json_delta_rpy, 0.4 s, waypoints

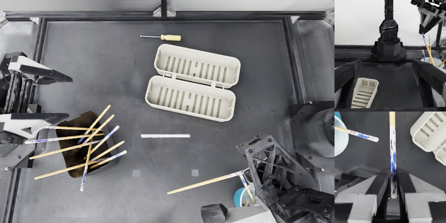R -107 -159 271, 29 1 -96, 83 49 26, 5. L 7 167 334, 2 -100 4, -100 -2 2, 57. Camera -123 -4 691, 28 0 -96, 0 -100 0

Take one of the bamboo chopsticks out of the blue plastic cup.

{"right": {"position": {"x": -53.1, "y": 87.4, "z": -107.2}, "rotation": {"roll": 15.6, "pitch": 4.8, "yaw": -47.7}, "grip": 0.00}, "left": {"position": {"x": 0.0, "y": 0.0, "z": 0.2}}}
